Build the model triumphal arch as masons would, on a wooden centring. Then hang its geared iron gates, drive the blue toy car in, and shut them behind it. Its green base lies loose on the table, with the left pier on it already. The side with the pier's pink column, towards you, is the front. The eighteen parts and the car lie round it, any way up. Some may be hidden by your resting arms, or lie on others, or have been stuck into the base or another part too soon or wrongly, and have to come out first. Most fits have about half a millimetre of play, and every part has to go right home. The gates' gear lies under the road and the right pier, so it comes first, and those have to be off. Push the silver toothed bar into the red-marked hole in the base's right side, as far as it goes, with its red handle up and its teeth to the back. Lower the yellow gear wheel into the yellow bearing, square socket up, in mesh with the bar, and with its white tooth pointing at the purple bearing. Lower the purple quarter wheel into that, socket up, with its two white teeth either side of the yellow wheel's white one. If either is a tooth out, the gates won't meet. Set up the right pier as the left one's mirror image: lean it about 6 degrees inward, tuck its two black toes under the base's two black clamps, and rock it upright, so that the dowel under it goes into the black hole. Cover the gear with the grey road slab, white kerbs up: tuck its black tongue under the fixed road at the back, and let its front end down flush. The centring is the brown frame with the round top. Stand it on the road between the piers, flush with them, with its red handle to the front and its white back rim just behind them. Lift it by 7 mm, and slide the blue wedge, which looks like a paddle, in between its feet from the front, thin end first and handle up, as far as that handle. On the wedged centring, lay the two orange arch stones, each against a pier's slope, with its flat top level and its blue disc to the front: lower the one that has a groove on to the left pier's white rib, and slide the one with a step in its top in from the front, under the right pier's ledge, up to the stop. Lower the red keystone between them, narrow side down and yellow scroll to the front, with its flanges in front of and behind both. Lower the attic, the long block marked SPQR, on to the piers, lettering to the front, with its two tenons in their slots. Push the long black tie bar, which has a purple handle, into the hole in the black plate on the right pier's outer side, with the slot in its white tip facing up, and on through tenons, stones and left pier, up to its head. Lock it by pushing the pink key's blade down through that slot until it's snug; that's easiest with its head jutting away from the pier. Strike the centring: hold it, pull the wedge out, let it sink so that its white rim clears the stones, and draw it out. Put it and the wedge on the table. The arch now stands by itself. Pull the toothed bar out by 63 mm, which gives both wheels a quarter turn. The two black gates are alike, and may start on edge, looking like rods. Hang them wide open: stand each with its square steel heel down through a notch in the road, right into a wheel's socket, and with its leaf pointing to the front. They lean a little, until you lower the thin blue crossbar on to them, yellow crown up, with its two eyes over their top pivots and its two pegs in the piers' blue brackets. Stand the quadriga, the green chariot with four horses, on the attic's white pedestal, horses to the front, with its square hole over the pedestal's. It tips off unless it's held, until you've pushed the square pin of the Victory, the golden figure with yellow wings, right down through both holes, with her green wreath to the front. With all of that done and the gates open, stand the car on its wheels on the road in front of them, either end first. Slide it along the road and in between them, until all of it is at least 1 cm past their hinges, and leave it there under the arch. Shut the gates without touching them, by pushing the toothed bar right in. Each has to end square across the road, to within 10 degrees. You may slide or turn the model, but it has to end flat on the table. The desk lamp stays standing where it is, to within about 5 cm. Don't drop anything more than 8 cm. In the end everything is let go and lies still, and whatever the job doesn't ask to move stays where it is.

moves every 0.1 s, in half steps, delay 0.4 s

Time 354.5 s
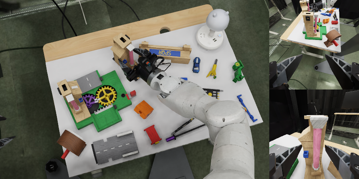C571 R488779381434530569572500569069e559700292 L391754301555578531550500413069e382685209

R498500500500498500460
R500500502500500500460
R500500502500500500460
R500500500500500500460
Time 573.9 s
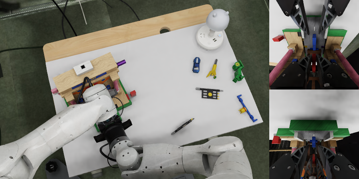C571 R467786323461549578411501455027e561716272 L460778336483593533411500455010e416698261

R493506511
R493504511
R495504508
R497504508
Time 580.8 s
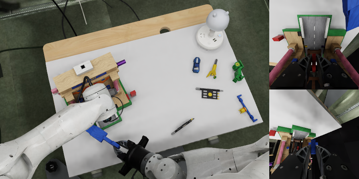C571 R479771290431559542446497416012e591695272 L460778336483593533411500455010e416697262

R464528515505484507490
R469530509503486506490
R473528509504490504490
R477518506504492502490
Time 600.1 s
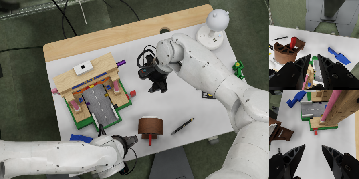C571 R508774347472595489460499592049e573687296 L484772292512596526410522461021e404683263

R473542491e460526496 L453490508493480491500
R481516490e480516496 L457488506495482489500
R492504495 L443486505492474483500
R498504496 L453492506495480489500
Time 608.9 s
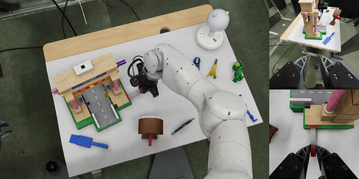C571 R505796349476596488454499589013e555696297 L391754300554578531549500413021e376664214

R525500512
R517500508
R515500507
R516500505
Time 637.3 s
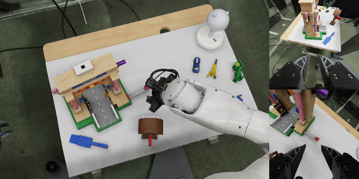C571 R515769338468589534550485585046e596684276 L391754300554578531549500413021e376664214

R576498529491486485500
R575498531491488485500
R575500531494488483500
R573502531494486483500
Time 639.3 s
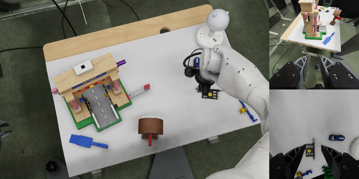C571 R564786352499600504510496599046e589679288 L391754300554578531549500413021e376664214

R504514500
R502510500
R500504498
hold
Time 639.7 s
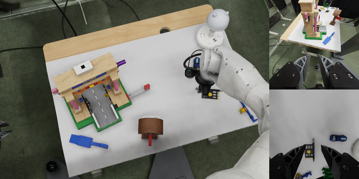C571 R564788352499600504509496600046e588680289 L391754300554578531549500413021e376664214

hold
hold
hold
R502514500498500498475
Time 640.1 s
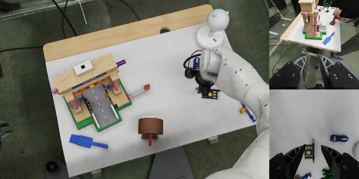C571 R564790352499600504509496600046e587681289 L391754300554578531549500413021e376664214

R502526500498500498475
R498534500498498500486
R496532500
R496520500
R496516498
R498516500
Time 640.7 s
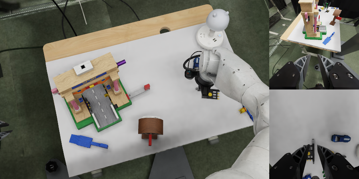C571 R565793353500600503509497600023e585683290 L391754300554578531549500413021e376664214

R500516500
R498514500
R498510500
R496512498
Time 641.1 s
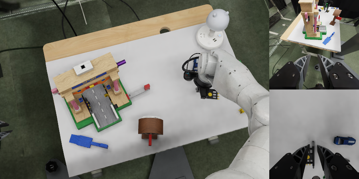C571 R565797353500600503508497600022e582685291 L391754300554578531549500413021e376664214

R498512500
R498512500
R498506500500500500478
R498504498500500500478
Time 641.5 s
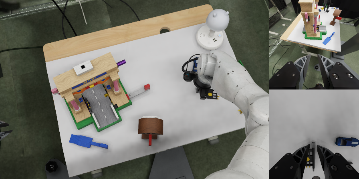C571 R565799353500600503508497600022e581687291 L391754300554578531549500413021e376664214

R498502500500500500490
R498502500500500500493
R498502500500500500493
R498502500500500500493
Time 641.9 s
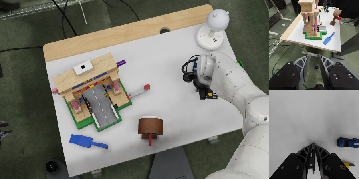C571 R565801353500600503508497600009e580688291 L391754300554578531549500413021e376664214

R498500498
R498500498
R498502500
R502502500
hold
R502478498 L526498504514502505500
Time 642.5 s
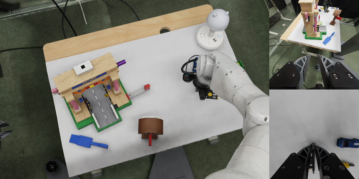C571 R564801353500600503508497600008e580688291 L391754300554578531549500413021e376664214

R500456498 L551496509525504510500
R496440502502504502493 L574496503531506511506
R492436503502506502493 L578496503533506513506
R494460501 L551500495517506508500
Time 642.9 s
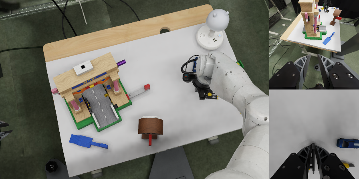C571 R564800352500600503508497600008e580687291 L391754301553578533549503413021e376664213

R478464500504510504493 L543500496512504503500
R457458492505518507493 L538498504519502508500
R445450491507520509493 L552500499521504508500
R469470491503512506493 L537502495512504505500
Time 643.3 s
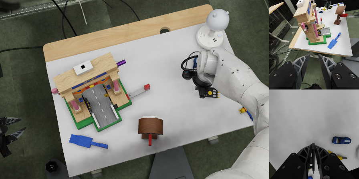C571 R562791352500600503510497599008e586682290 L403753303547574548545526415027e376661206

R471470491503512506493 L534500497512504505506
R461462490505518507493 L538498504517502508506
R445452489507520509493 L550500501519504508500
R465470489504512504493 L536502497512504505500
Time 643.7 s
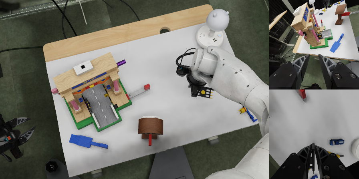C571 R554783351496600507521494598008e590679287 L411752304545570556542539418027e376661204

R465470489503512506493 L536502497512504505500
R457460488503518506493 L542498504519502508500
R445454487505520509493 L554500501521504508500
R463472488503512506493 L538502498512504503500
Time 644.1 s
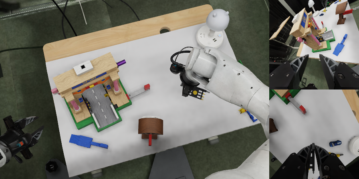C571 R545775349492599511533492594008e592678285 L418752305542565564538551423032e376661204

R463474484503512506493 L536502497512504503506
R455462486503518506493 L542498504519502508506
R446440499507518507493 L554500501519504508500
R462444519512512505493 L538502498512504505500
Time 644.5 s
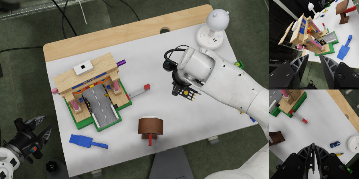C571 R536767347489598516545491589008e593678284 L425751307539558571533563430032e376663205

R461450510509512507493 L536502499514504505500
R454456494505518507493 L542498504519504508500
R443450491507518509493 L552500501519504508500
R456462496505510507493 L536502499512502505500
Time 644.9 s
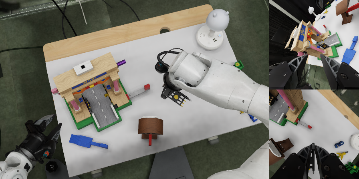C571 R528761343487597519555491583007e593672287 L433750308538551577529573438038e376666207

R457466492505512507493 L538502498512502505506
R451460489505518507493 L542498504519504508506
R435452484505518511493e479484526 L552500501519506508500
R455468490503510508493e484476523 L532504499512502505500
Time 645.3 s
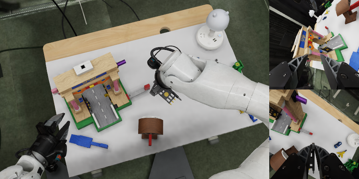C571 R519752343485596525565490575007e592671289 L440749309537543583523582447038e377671211

R456456502507510507493 L534502499514502505500
R448450501509518507493 L540500504519502508500
R435448488507518509493 L550502503519504508500
R453462491503510506493 L532504501514504505500
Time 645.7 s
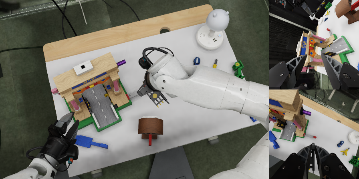C571 R509745340484594529575492566007e589670292 L449748310536534587517589458044e379677216

R476482498 L544502502519504508500
R494494501 L562498506529504513500
R498498502 L550502501517504508500
R498498502 L544504502517504508500
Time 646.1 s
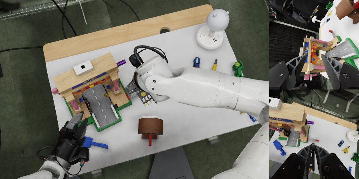C571 R501738339484592535582492556007e586669295 L455748311536524590512594469044e382683220

R498498502 L558498507529504513500e542554520
L578498505533506515500e554564525
Re500486504 L574498507533504515500
Re500486504 L544500504519502508500
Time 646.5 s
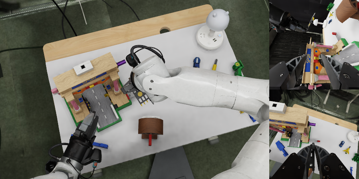C571 R500736339484592536583493556007e584669296 L465747312537512592505599485044e387691225

R498494504 L544502504519502508500
R498496502 L556498507529504513500
L546500504519504508500
L536502503515502507500
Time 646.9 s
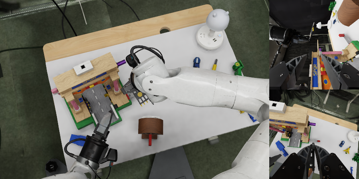C571 R500737339484592536583493556007e584668297 L478745313540496592495600507044e396701230

L540498504519502510500
L544498504517504508500e540528502
L530502505514502505500e531522493
L517502512508498503500
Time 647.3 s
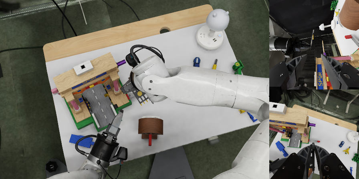C571 R499736339484592536583493556008e584667297 L487745315542484589489597522044e404707234

L515498513
L513496513
L509494513502500502500
L507494511504502502500
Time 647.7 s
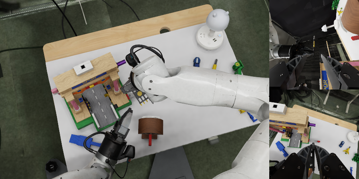C571 R499736339484592536583493556008e584667297 L494744316545477586485593533044e410711235

Re502488502 L507496511e509508491
Re502488502 L509498509e511510487
R502496504 L505498509
R502496504 L506498505
